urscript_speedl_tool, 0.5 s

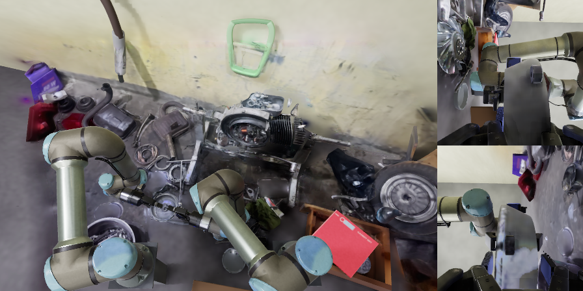R -242 1291 392, -94 0 33, 0 100 0, 63. L -295 1292 408, 94 0 -33, 0 -100 0, 35. Camera 1547, 0 85 52, 100 0 0

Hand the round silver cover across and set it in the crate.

speedl(in_tool([0.001, 0.000, 0.010, 0.00, 0.00, 0.00]), a=5) # right
rq_move(95) # right
speedl(in_tool([0.000, 0.000, 0.000, 0.00, 0.00, 0.00]), a=5) # left
rq_move(254) # left
